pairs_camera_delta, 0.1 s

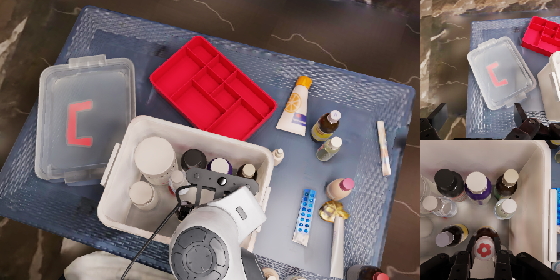R 15 150 798, 8 4 100, 97 21 -9, 27. L -450 -13 636, 16 -19 97, 94 33 -9, 88. Camera 999, 0 -30 -95

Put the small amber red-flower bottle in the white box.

R: position x=-4 y=+9 z=+43 rotation rx=+0.5 ry=-1.2 rz=+0.2 grip=-27
